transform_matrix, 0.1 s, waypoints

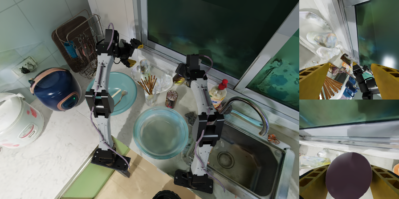R 550 -84 218, 70 13 -70, -12 -95 -29, 69. L 541 205 302, 60 -59 -54, 41 -36 84, 94. Camera -118 -31 981, 49 13 -86, 24 -97 -1
right matrix: 0.704 -0.118 0.700 0.550 -0.286 -0.950 0.127 -0.084 0.650 -0.290 -0.703 0.218; gripper: 0.069
left matrix: 0.690 0.410 0.597 0.541 0.724 -0.356 -0.591 0.205 -0.030 0.840 -0.542 0.302; gripper: 0.094

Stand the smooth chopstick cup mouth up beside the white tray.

right matrix: 0.588 -0.006 0.809 0.548 -0.599 -0.675 0.431 -0.033 0.543 -0.738 -0.401 0.268; gripper: 0.028
left matrix: 0.684 0.418 0.598 0.543 0.724 -0.285 -0.629 0.198 -0.092 0.863 -0.497 0.314
